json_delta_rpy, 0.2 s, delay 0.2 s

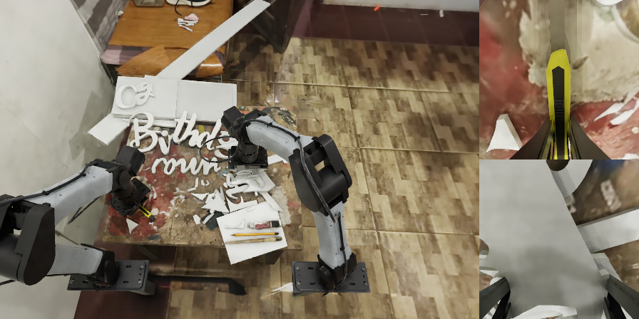R 326 -77 38, 1 -1 -100, 3 -100 1, 74. L 198 259 20, 2 0 -100, 80 -60 2, 14. Camera -107 -44 883, 48 -1 -88, 1 -100 1

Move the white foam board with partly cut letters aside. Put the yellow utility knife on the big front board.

{"right": {"position": {"x": 7.7, "y": -4.9, "z": 25.2}, "rotation": {"roll": 1.2, "pitch": -1.7, "yaw": -0.8}, "grip": 0.71}, "left": {"position": {"x": -10.7, "y": -26.8, "z": 9.1}, "rotation": {"roll": 0.6, "pitch": 0.2, "yaw": -10.6}, "grip": 0.10}}
